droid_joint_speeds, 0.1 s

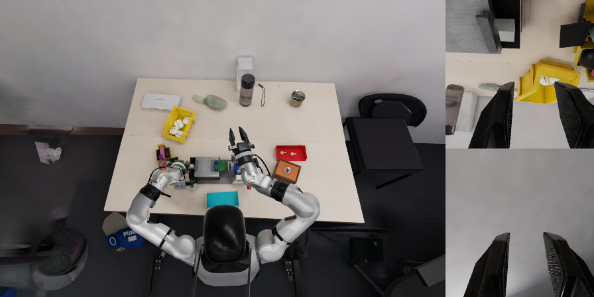R joints -152 -65 122 -24 -48 26 42, 380 -48 383, 97 23 5, -23 96 13, 29. L joints -102 79 -84 -1 44 -40 -42, 361 179 132, 58 -4 -82, 3 100 -2, 34. Camera 2 0 1058, 41 0 -91, -4 -100 -2

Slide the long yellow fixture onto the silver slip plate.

[0.00, 0.00, 0.00, 0.00, 0.00, 0.00, 0.00, 0.64, 0.12, 0.06, 0.19, 0.73, 0.00, -0.82, 0.14, 0.47]
